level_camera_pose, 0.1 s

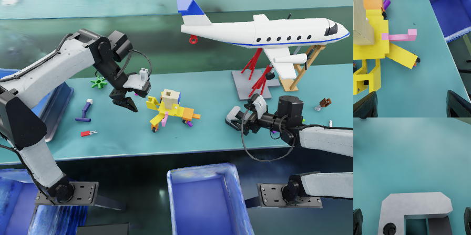R 257 647 383, -65 50 57, 67 1 75, 97. L -139 535 368, 45 87 -20, -29 -7 -95, 66. Camera 714, -1 87 49, 100 1 0
R564662346435550557567501575097 L465634342545587480471493405066

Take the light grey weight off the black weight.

R564662345435550557566500575098 L467628348566569472458503409066
